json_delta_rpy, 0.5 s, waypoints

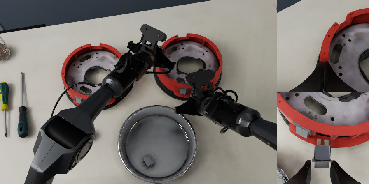R 326 -198 62, 44 5 -90, 9 -100 -1, 24. L 523 -112 85, 62 -48 -62, -62 -78 -1, 0. Camera 14 -12 852, 43 -1 -90, -12 -99 -4

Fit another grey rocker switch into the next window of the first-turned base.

{"right": {"position": {"x": 10.4, "y": 0.4, "z": 0.3}, "rotation": {"roll": 0.0, "pitch": -0.1, "yaw": -0.5}, "grip": 0.00}, "left": {"position": {"x": -0.9, "y": 0.7, "z": -2.8}, "rotation": {"roll": 1.0, "pitch": 0.9, "yaw": -0.2}}}
